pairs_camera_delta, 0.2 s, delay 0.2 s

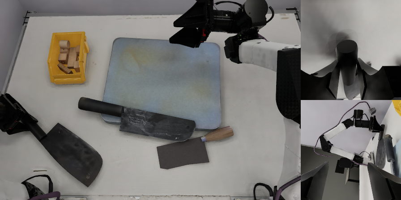R 70 -182 621, -100 -4 -6, -7 29 96, 71. L -393 75 761, 19 18 97, 65 -76 2, 32. Camera 736, -3 -43 -90

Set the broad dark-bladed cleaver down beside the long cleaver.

R: position x=+0 y=+0 z=+0 rotation rx=+0.0 ry=+0.0 rz=-0.1 grip=+1 | L: position x=+0 y=-8 z=+9 rotation rx=+3.1 ry=+1.2 rz=+1.0 grip=+23
